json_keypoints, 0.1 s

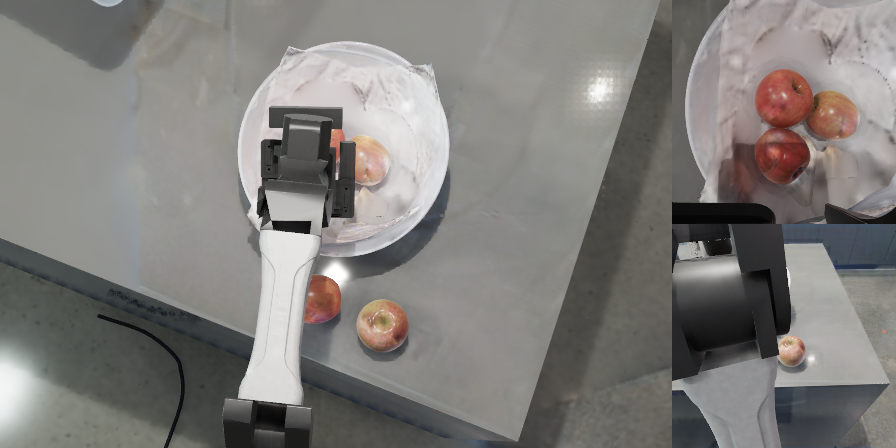R 454 111 166, 45 12 -88, 31 -95 3, 73. Camera 169 -31 1301, 23 8 -97, 35 -94 0
{"arm": {"points": [400.0, 96.7, 272.6, 439.5, 155.2, 165.0, 468.6, 67.1, 167.8]}}

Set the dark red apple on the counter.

{"arm": {"points": [405.3, 96.5, 250.4, 438.7, 153.5, 139.7, 469.1, 64.6, 143.0]}}
